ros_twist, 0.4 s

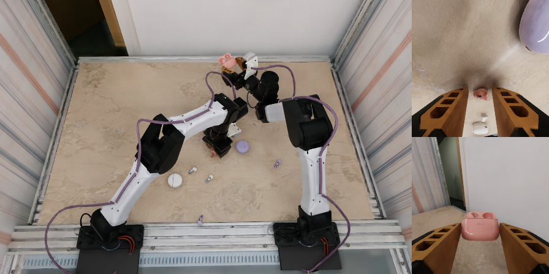R 572 -90 168, 77 64 8, 64 -77 -2, 60. L 302 -27 13, -8 10 -99, -76 -65 0, 34. Camera -177 17 950, 49 -1 -87, -2 -100 1

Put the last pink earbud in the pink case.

right_twist: {linear: {x: 0.000, y: 0.000, z: 0.000}, angular: {x: 0.00, y: 0.00, z: 0.00}}
right_gripper: {position: 0.018}
left_twist: {linear: {x: 0.000, y: 0.000, z: 0.025}, angular: {x: 0.00, y: 0.00, z: -0.02}}
left_gripper: {position: 0.018}
